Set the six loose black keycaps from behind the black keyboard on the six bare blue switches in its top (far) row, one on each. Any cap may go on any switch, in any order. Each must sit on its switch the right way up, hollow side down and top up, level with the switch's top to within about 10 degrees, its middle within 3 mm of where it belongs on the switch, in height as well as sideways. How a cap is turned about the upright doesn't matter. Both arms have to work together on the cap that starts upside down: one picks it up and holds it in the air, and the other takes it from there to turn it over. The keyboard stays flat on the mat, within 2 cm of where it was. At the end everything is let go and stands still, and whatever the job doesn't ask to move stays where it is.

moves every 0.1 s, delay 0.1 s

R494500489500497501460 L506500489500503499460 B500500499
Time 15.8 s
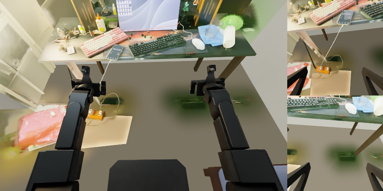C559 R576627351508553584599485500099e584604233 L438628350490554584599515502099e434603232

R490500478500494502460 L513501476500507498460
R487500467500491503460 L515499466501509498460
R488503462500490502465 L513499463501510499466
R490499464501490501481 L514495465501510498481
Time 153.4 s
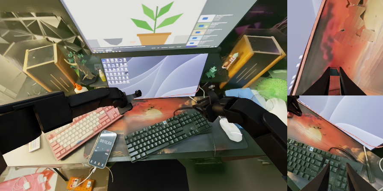C560 R552628310457575550575500566028e615589220 L477664322525596514543501410016e410576279

L521486487500495497500
L520496487499497497500
L515501492499496499500
L517497495500498498500
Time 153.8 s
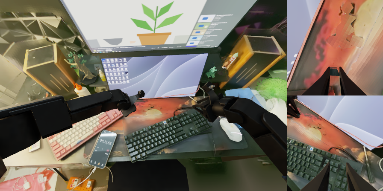C560 R552628310457575549575500566028e615589220 L480662319523596515550502414016e410578277

L515498497501500497500
L509501500
L504504501
L505505501
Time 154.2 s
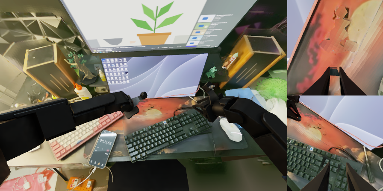C560 R552628310457575550575500566028e615589220 L484663317525595516551501414016e412580276

L502504502
L500505501
L501506502
L502504501
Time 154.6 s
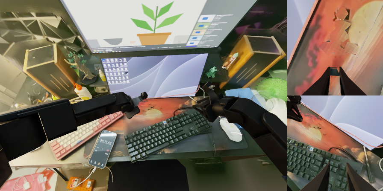C560 R552628310457575549575500566028e615589220 L484664318526595517552501414016e413581276

L502502501
L502500501
hold
hold
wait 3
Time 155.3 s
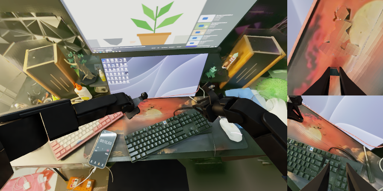C560 R552628310457575549575500566028e615589220 L485665318526595516552501414016e413581276

hold
hold
L500500500500500500514
L500500500500500500514
L500500500500500500509
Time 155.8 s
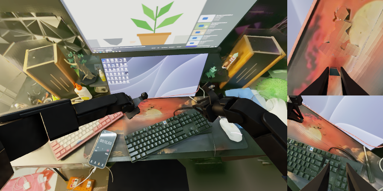C560 R552628310457575549575500566028e615589220 L485665318526595516552501414024e413581276

hold
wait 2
L500497500499500501500
L500495500498500502500
L502493501496500507500
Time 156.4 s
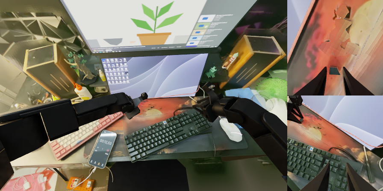C560 R552628310457575549575500566028e615589220 L484665317524596515552501414028e414581277

L505491502493500511500
L511490507494501511500
L507494508494501512500
L500502504496500508500
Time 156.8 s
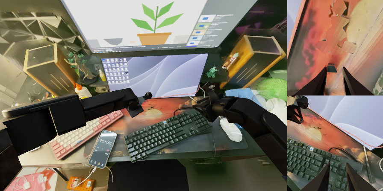C560 R552628310457575549575500566028e615589220 L486664316508600505551500414028e419581280

L498506505499500503500
L495505503
L496503504
L500502503
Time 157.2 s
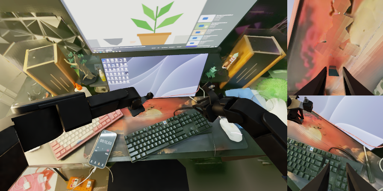C560 R552628310457575549575500566028e615589220 L485666317503600502552500414028e423581282

L500501502
hold
hold
hold
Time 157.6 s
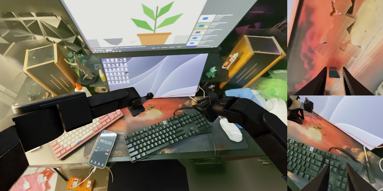C560 R552628310457575549575500566028e615589220 L485666317503600502552500414028e423581283

hold
L500499502
L500499502
L500499502
hold
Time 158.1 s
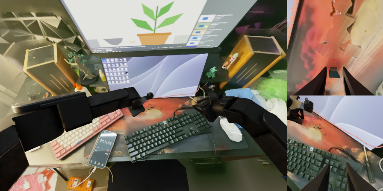C560 R552628310457575549575500566028e615589220 L485666317503600502551500414028e423580283

hold
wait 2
L500500500500500501484
L500500500500500501484
L501500500500500500492
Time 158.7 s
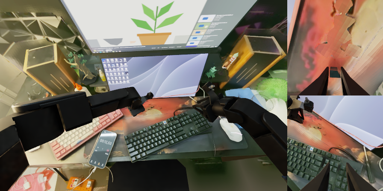C560 R552628310457575549575500566028e615589220 L485666317503600502551500414018e423580283

hold
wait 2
L500495500
L500489500
L503483501502501496500
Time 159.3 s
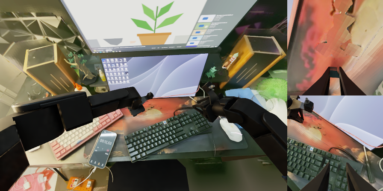C560 R552628310457575549575500566028e615589220 L485666317501600501551500414015e423580283

L505478500503502492500
L503484499505502488500
L501492500508502485500
L502497496507502484500
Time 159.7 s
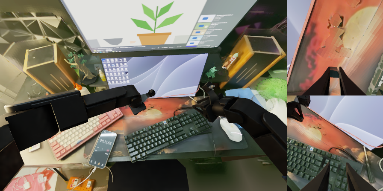C560 R552628310457575549575500566028e615589220 L489660319515599508549500413015e419579282

L503501490506503484500
L503501491507503484500
L502500493507503484500
L501500494507503484500
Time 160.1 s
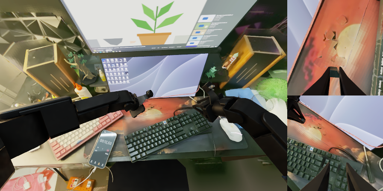C560 R552628310457575549575500566028e615589220 L494659318540590518544498410015e414580277

L501501494506502485500
L499503495506502486500
L499503495507502485500
L494507497506501486500e493509484
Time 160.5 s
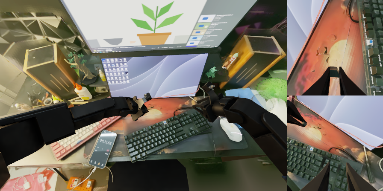C560 R552628310457575550575500566028e615589220 L501656316564573524537498407015e411582273

L493509497505501487500e495509485
L494509499505500487500
L498507498506501487500
L497511498504500490500
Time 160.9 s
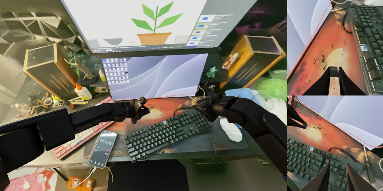C560 R552628310457575549575500566028e615589220 L502656315580554528533500406015e411585270

L500516496502500494500
L501516495
L500514496
L498512495
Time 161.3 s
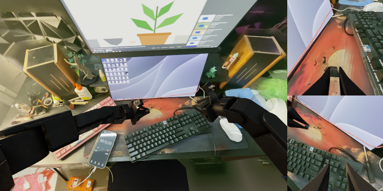C560 R552628310457575549575500566028e615589220 L503659316584545531534502406015e413587269

L498513494
L499510493
L500510493
L500510494
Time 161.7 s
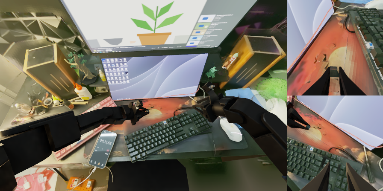C560 R552628310457575549575500566028e615589220 L502662317584545531534502406015e415588269

L500509494
L500507494
L500505494
L500504493
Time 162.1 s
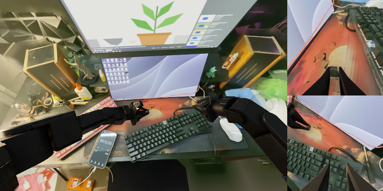C560 R552628310457575549575500566028e615589220 L502663317584545531534502406015e416588270

L500504493
L501504493
L501503495
L500501498
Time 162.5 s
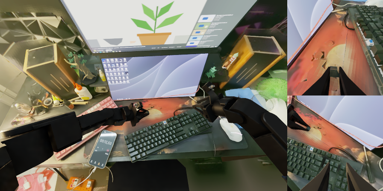C560 R552628310457575550575500566028e615589220 L502664316583546530534501406015e416588269

hold
hold
L501500499500501500514
L500500499500501500514
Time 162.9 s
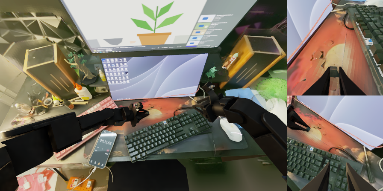C560 R552628310457575550575500566028e615589220 L502664315584546530533501406018e416589269

L500500500500500500509
hold
hold
hold
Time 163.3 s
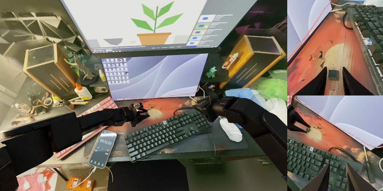C560 R552628310457575550575500566028e615589220 L502664315584546529533501406028e416589269

L500498501
L500496501499500502500
L499494501498500507500
L499490502497500510500
L499490500496500512500
L495490504497500514500
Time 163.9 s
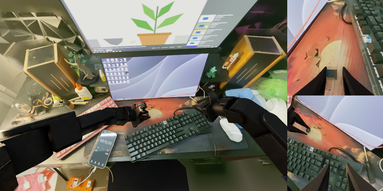C560 R552628310457575549575500566028e615589220 L503665313577559526532499405028e415588270

L495489506497500514500
L496489506497500513500
L497492504497500511500
L499495502498500509500
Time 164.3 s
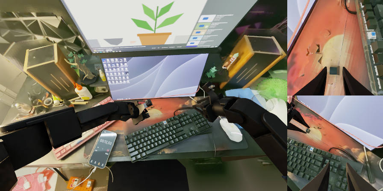C560 R552628310457575549575500566028e615589220 L501664314561576521533500406028e415586272

L501499502499501504500
L505500501
L504500503
L500502503
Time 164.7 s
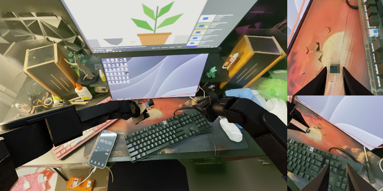C560 R552628310457575549575500566028e615589220 L501665313557580520532500405028e415585273

L498503504
L498502504
L500500503
L500499503
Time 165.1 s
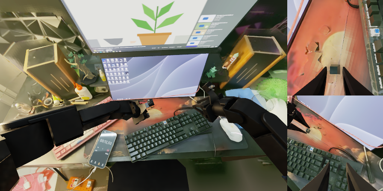C560 R552628310457575549575500566028e615589220 L501665314557580520532500405028e416586273

L500499503
L499499503
L500499502
hold
hold
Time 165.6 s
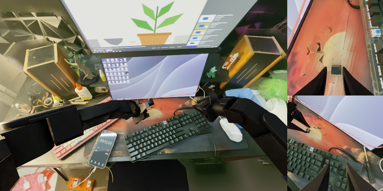C560 R552628310457575549575500566028e615589220 L501665314557580520532501405028e416585274

hold
L503501500500500501500
L506501499501501502500
L506500498
L502500499
L499500501
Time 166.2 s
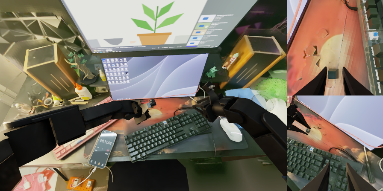C560 R552628310457575549575500566028e615589220 L503665313556580519531501405028e418586274

hold
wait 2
L499500500500501500483
L499500500500501500483
L498500501500500500492
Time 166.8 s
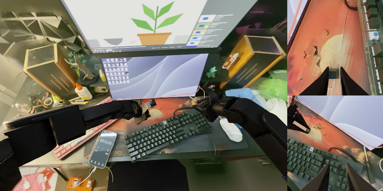C560 R552628310457575549575500566028e615589220 L503665314556580519531501405017e418586274

hold
L498501500
L498501500
L497497500
L497492500
L503480495501499500500
L506472490
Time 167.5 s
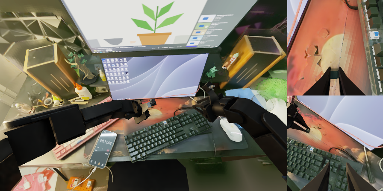C560 R552628310457575549575500566028e615589220 L503665314554582519531502405014e417585274

L522466478501499497500
L533467471502497497500
L539472464501499496500
L536476467501500495500
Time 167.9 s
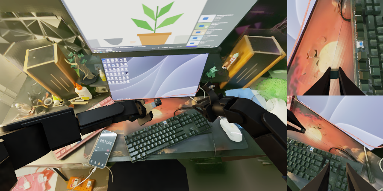C560 R552628310457575549575500566028e615589220 L507655308551583525536506407014e415586272

L534477476502501495500
L524484482500501496500
L520493487
L519500489500500498500
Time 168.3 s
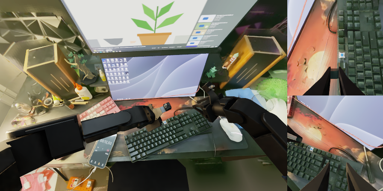C560 R552628310457575549575500566028e615589220 L515650302552581527537507408014e418590269

L517500490e512511492
L514504491e510509493
L507508496
L504508502
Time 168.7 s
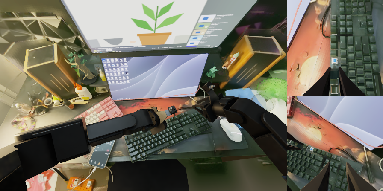C560 R552628310457575549575500566028e615589220 L520651300553580527537506407014e422593267

L505507501
L506506500
L507506500
L506507499
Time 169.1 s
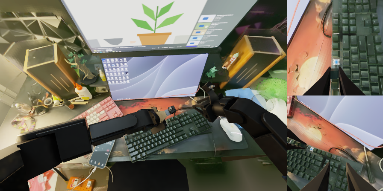C560 R552628310457575549575500566028e615589220 L520654301553580527537507407014e423593267

L505505498
L504502497
L505500497
L505499497
